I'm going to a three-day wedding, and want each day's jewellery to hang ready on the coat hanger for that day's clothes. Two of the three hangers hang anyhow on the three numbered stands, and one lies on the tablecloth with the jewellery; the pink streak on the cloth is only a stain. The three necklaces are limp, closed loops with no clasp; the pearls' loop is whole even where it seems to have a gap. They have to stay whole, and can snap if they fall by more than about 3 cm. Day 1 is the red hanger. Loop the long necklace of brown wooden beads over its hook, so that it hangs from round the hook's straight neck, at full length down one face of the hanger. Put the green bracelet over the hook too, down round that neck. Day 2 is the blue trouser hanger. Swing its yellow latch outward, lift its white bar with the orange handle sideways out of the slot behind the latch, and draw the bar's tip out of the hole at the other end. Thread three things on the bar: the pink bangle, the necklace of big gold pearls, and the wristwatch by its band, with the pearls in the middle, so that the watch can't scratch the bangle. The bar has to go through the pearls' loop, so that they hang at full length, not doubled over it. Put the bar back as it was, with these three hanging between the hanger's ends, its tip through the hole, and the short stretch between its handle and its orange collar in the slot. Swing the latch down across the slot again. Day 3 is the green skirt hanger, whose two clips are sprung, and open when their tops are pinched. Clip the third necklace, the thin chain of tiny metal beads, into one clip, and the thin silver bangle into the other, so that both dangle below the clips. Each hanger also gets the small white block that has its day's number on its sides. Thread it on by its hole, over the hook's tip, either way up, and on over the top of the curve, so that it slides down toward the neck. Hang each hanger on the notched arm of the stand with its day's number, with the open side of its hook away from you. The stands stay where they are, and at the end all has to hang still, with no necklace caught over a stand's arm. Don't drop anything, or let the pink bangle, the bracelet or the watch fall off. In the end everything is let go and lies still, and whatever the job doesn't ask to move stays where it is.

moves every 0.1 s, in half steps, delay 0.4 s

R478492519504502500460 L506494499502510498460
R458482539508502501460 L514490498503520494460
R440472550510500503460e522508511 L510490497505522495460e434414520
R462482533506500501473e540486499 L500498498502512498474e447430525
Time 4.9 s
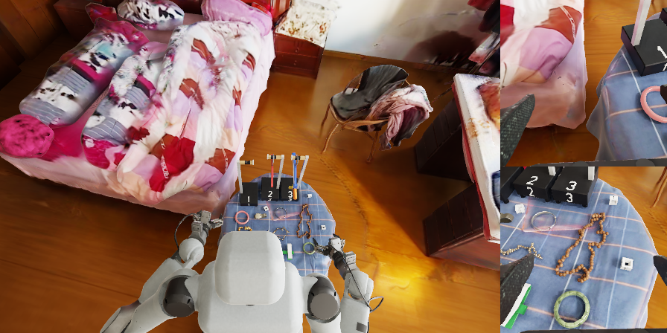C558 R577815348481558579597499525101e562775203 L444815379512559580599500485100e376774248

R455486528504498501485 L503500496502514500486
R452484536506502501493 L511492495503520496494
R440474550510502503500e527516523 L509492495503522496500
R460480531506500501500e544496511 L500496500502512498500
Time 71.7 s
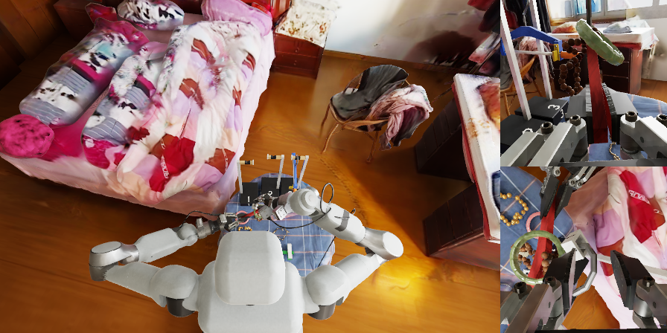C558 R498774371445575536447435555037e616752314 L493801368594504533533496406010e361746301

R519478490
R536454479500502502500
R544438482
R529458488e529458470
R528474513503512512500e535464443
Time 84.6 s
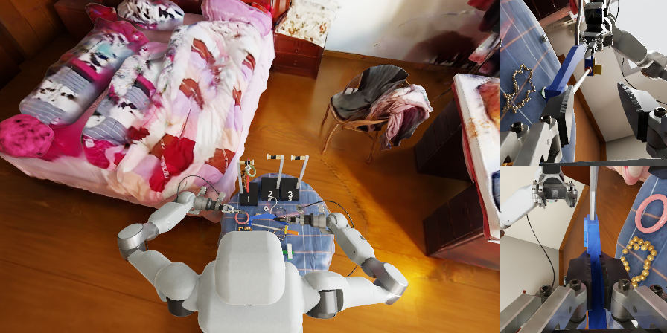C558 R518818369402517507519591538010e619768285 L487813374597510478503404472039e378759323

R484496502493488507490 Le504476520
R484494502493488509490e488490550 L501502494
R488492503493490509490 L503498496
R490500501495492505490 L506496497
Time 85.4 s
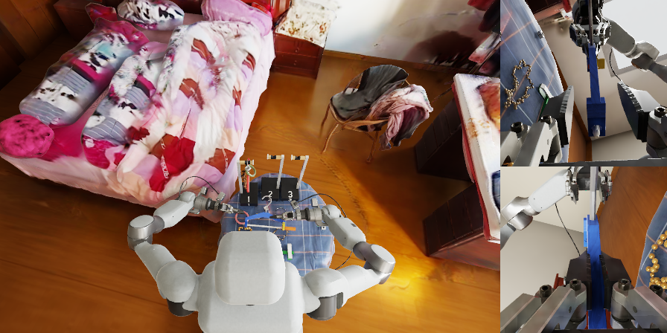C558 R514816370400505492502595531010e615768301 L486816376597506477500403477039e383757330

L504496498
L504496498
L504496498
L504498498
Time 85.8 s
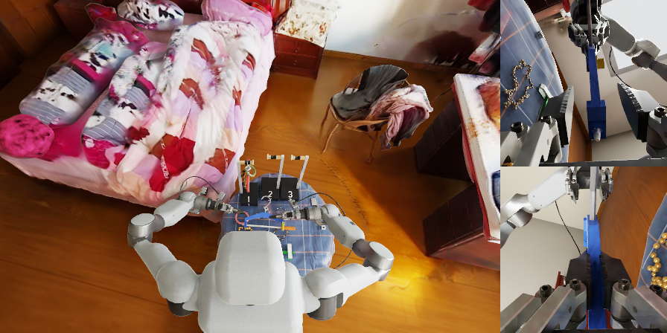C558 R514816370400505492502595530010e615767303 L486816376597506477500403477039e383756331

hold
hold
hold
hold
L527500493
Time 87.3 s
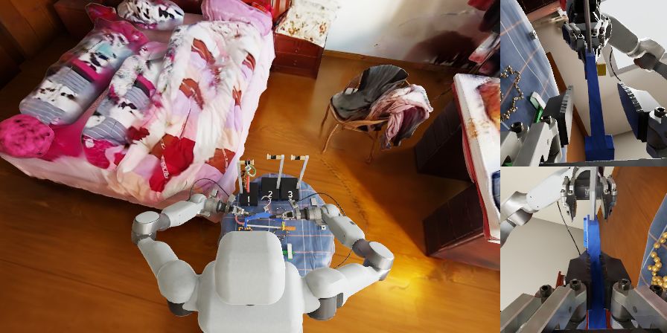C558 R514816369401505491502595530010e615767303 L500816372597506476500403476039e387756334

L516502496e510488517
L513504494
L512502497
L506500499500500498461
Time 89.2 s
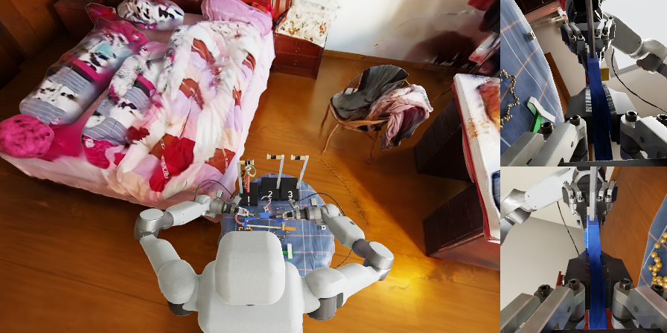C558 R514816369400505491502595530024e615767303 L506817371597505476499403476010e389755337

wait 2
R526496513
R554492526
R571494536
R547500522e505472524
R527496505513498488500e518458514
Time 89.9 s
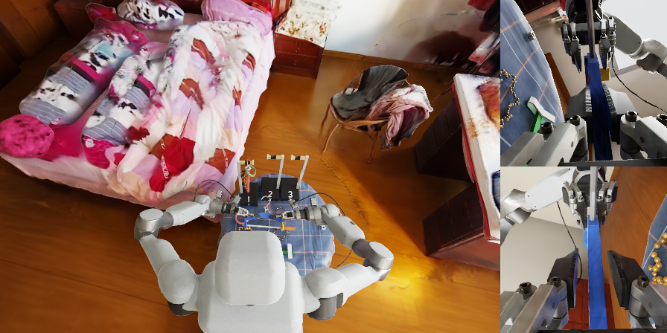C558 R515815370401504491501595530029e615766304 L506817371597505476499403476010e389755337

R517490490524492483500
R512474486530490482500
R504476481532490480500
R502472482532488480470e529444486
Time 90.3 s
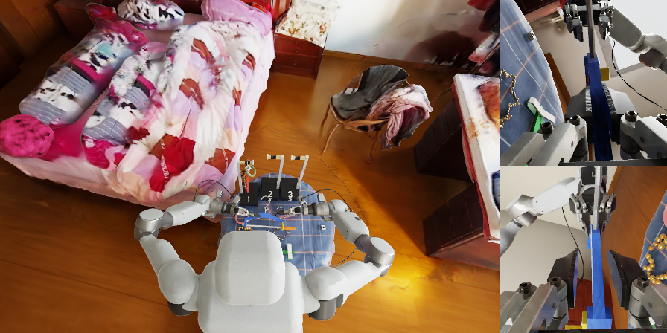C558 R524814374401507491503594533029e616761306 L506817371597505476499403476010e389755337

R502470482532488482470e527442487
R499486478532488482480
R497496476532490480500
R493500477530490480500
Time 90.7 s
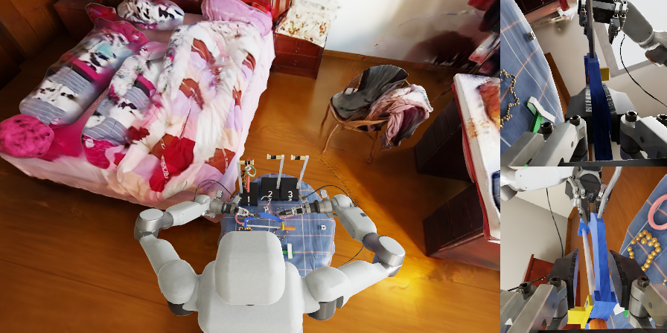C558 R526809371403523488513583554020e621753303 L506817371597505476499403476010e389755337

R493496477532488482500
R493496479532488482500
R495496478532490482500
R493496479532490482500
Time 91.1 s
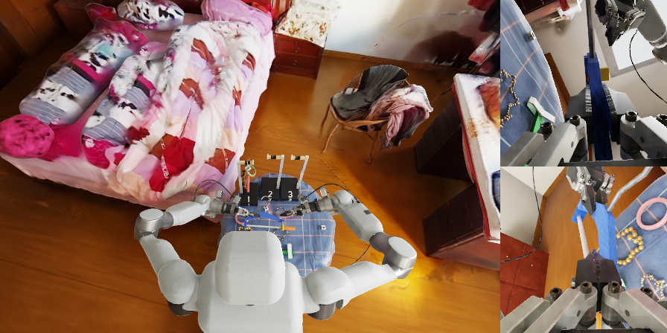C558 R527809368409539488519567572000e625744300 L506817371597505476499403476010e389755337

R493496479532488482500
R491496479532488482500
R494496481532490482500
R493496477530488482500
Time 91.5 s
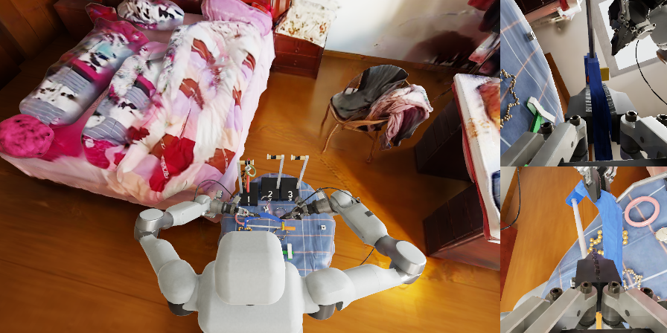C558 R526810364416554492521546586000e628739294 L506817371597505476499403476010e389755337

R493496477530488482500
R491496479532488482500
R493498479532490482500
R492496485519494492500
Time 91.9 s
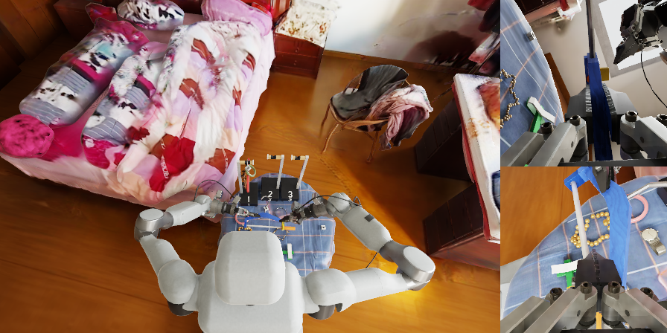C558 R526811361425566500519522596000e630735289 L506817371597505476499403476010e389755337

R494496485515494492500
R499502488519494488500
R496500482519492488500
R494500485519492490500
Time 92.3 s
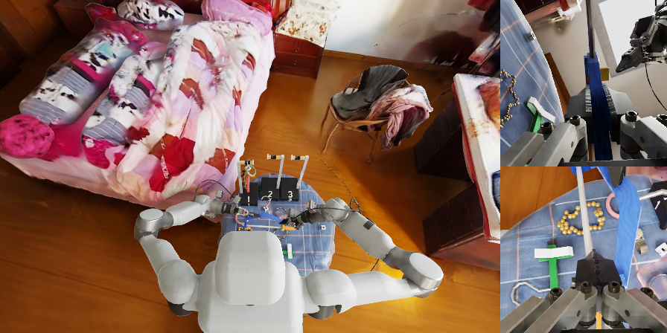C558 R525810358432573509514501599000e632732283 L506817371597505476499403476010e389755337

R496500486519494488500
R496502482519494488500
R496502484511496493500
R497502488
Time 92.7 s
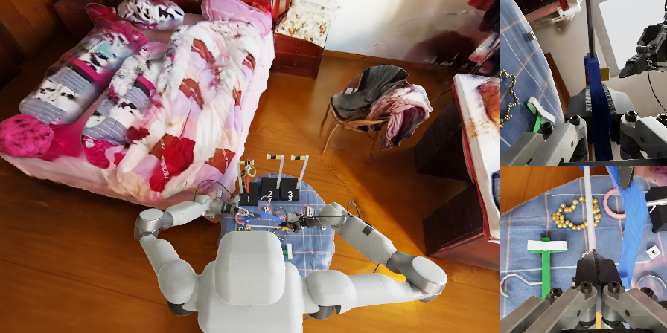C558 R525811357439577517509485598000e632729280 L506817371597505476499403476010e389755337

R501504496
R502504498
R502504498
R502504498
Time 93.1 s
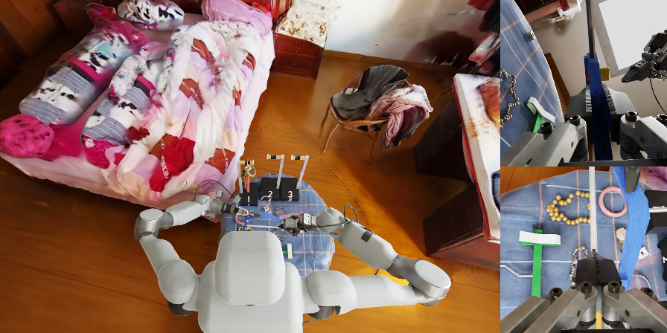C558 R525810355441578521505478597000e633728278 L506817371597505476499403476010e389755337

R502504498
R502504498
R502504498
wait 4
R502512504
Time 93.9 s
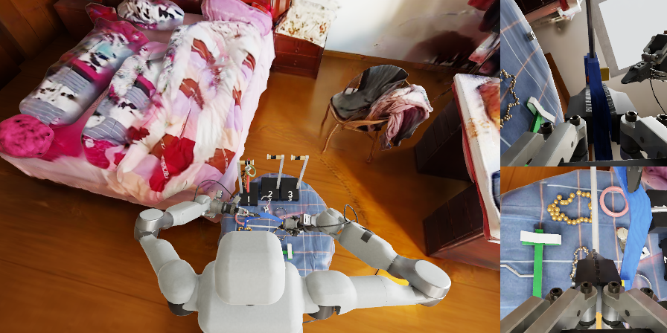C558 R525811355442578521506478597000e633728278 L506817371597505476499403476010e389755337

R505524507
R503532510
R503532512
R501518506
R500506504
R510500501
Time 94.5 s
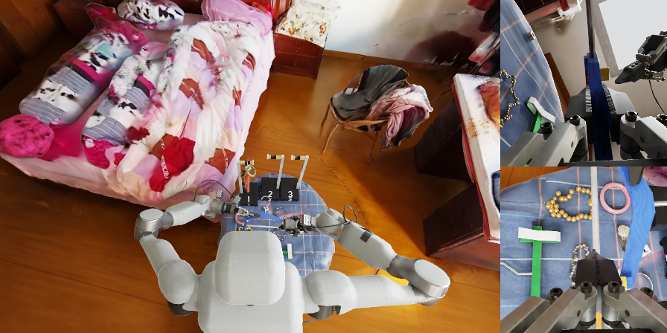C558 R526815356442579522506478597000e632729279 L506817371597505476499403476010e389755337

R520500498
R530502494
R529504492
R532504498
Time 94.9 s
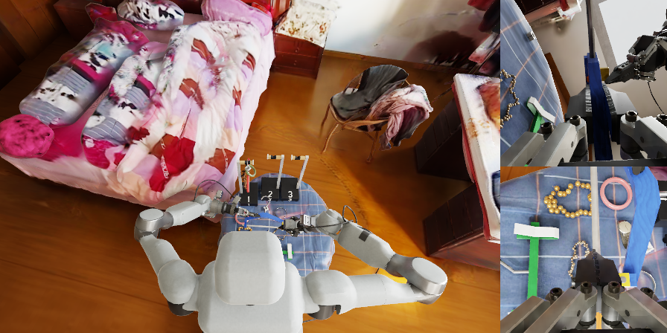C558 R526817356442578521505478597000e632729279 L506817371597505476499403476010e389755337

R532502502
R531500510
R530498514
R525494521
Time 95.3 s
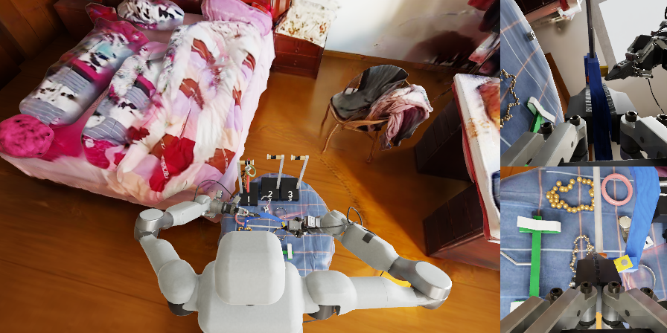C558 R531817355441578521505478597000e633727275 L506817371597505476499403476010e389755337

R522490528
R516488534
R510486535
R503488526
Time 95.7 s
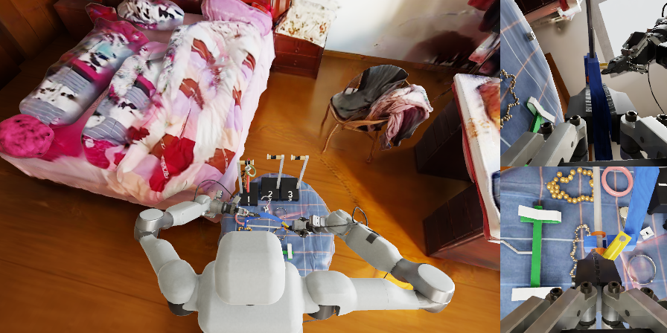C558 R537817356442579520505479598000e633726274 L506817371597505476499403476010e389755337

R500492514
R518476496499498508500
R536454485496498515500
R544472495495500521500
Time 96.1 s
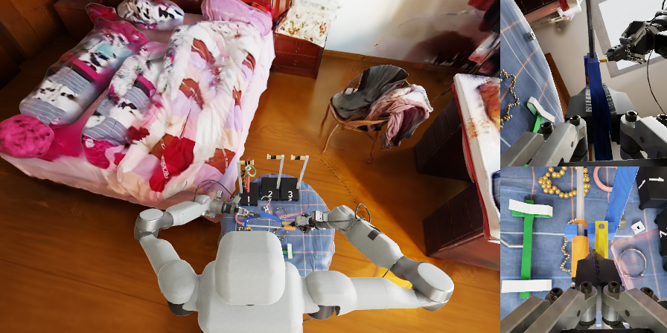C558 R539816361442579521506478597000e633726274 L506817371597505476499403476010e389755337

R525498503493500529500
R520518500490500531532
R518522500488500532532
R520520502490500531526
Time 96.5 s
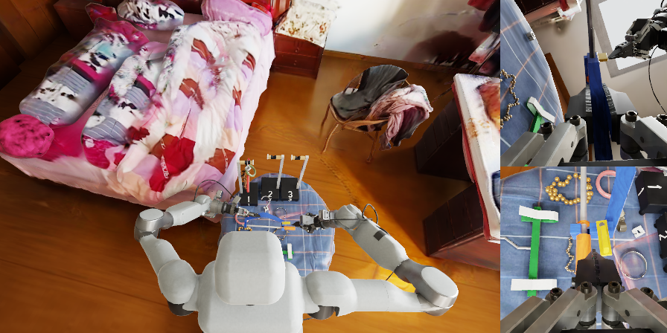C558 R543810358434573518505481598000e633724272 L506817371597505476499403476010e389755337

R520520500490498533509
R520520500488498534500
R520524502488500532500
R516524502493500521500
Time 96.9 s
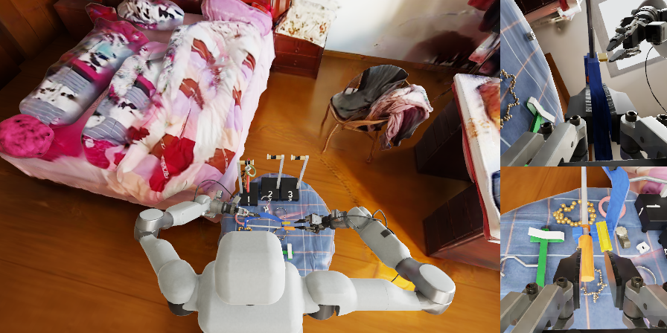C558 R545812357418556512508489599030e633727274 L506817371597505476499403476010e389755337

R514524500495500511500e494534513
R506516503497500508500e495530507
R505512505499502508500
R502512504499500508500
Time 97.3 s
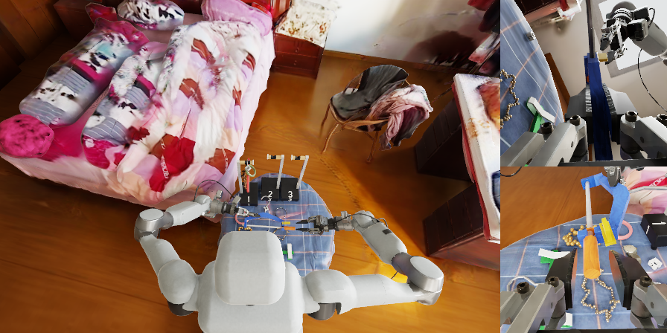C558 R547815356408538508507498600031e632733280 L506817371597505476499403476010e389755337

R504510503499500508500
R502510504499500506500
R502506502
hold
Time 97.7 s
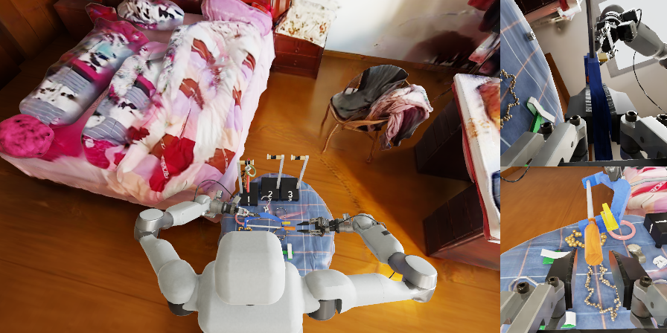C558 R548817356406532507507500600031e631737283 L506817371597505476499403476010e389755337

hold
hold
R480502498
R463506496
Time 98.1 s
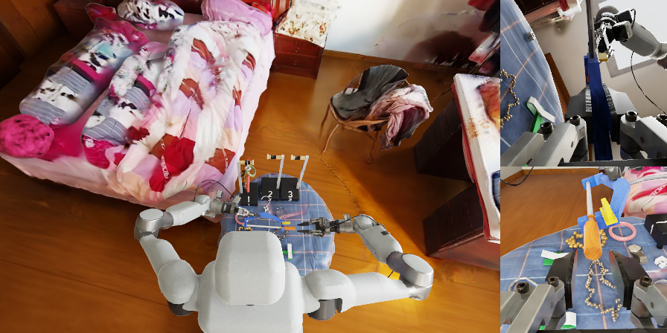C558 R548819356405530507507501600031e631739284 L506817371597505476499403476010e389755337

R465504492
R469500496
R472500499
R469500498
R476500499
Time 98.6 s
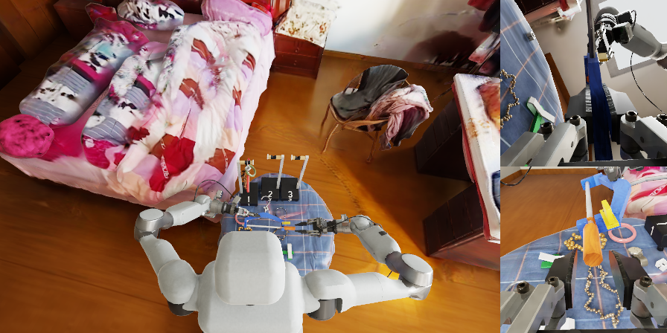C558 R543819356405530507508501600031e630740284 L506817371597505476499403476010e389755337

R486500498
R492498503e498514500
R497498508e496516500
R499502508
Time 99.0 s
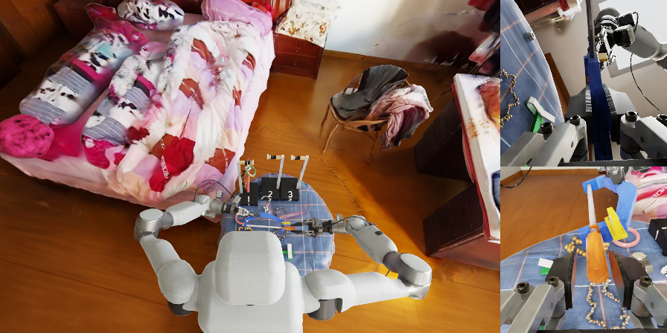C558 R539820356405530507508501600031e630741285 L506817371597505476499403476010e389755337

R500510504
R500512502
R500510502
R500506502500498500468
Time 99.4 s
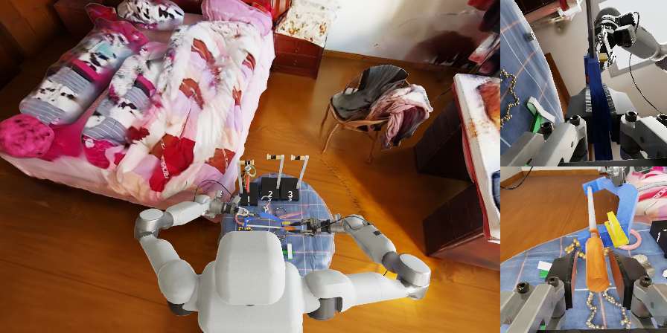C558 R538820357405530507507501600031e630742285 L506817371597505476499403476010e389755337

R500504500500498500468
R500500502500500500478
R500498502500500500482
R500500502502500500482
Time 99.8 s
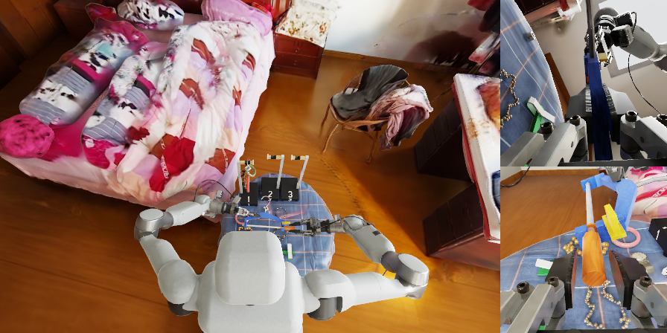C558 R538821357405530506507501600022e629744285 L506817371597505476499403476010e389755337

R500500502502500500482
hold
hold
hold
hold
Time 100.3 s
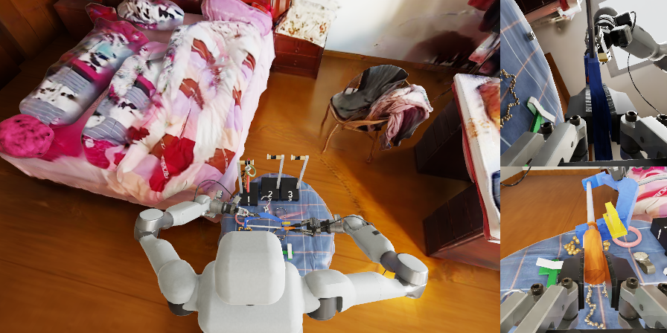C558 R538822357405530506506501600018e629744286 L506817371597505476499403476010e389755337

R500496504500498500490
R501494508500496498490
R501494508
R501496506
R500490500500500496490
R500482498499502492490
R500476496501502490490
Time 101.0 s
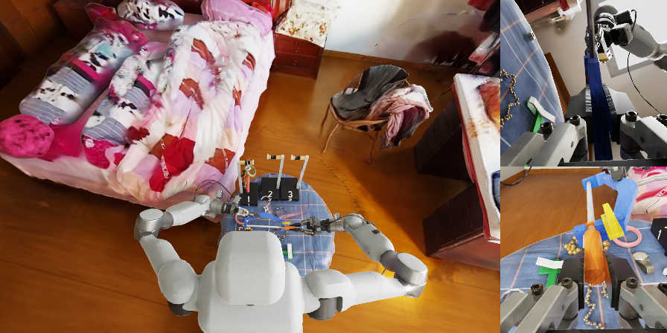C558 R539821358405531504505501600018e629744286 L506817371597505476499403476010e389755337

R499476494501502490490
R497476494501502490490
R497474494499502490490
R498482496
